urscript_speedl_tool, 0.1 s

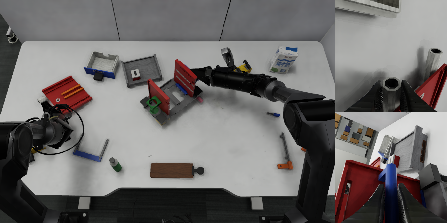R 82 731 489, -90 24 37, 36 87 32, 13. L -382 812 366, -40 72 56, -38 -69 62, 18. Camera 840, 0 90 43, 100 0 0

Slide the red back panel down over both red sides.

speedl(in_tool([0.000, 0.000, 0.000, 0.00, 0.00, 0.00]), a=5) # right
rq_move(255) # right
speedl(in_tool([-0.027, 0.074, -0.072, -0.09, -0.06, 0.26]), a=5) # left
rq_move(255) # left
